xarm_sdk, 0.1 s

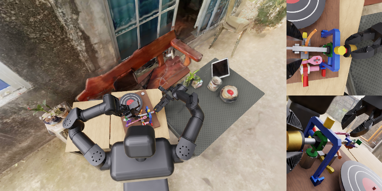R 396 -150 132, -59 74 -31, 61 16 -77, 42. L 352 10 180, 13 -50 -85, -97 -25 -1, 36. Camera -93 -20 1300, 49 -3 -87, -9 -100 -2
right.set_servo_cartesian([396.1, -150.0, 132.4, -111.8, -33.4, 51.1])
right.set_gripper_position(379)
left.set_servo_cartesian([352.1, 10.0, 180.1, -179.7, -31.4, -75.9])
left.set_gripper_position(323)

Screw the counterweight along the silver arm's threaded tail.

right.set_servo_cartesian([395.2, -151.2, 129.8, -111.9, -33.1, 51.0])
right.set_gripper_position(359)
left.set_servo_cartesian([352.4, 10.1, 180.1, -179.6, -31.4, -75.9])
left.set_gripper_position(327)
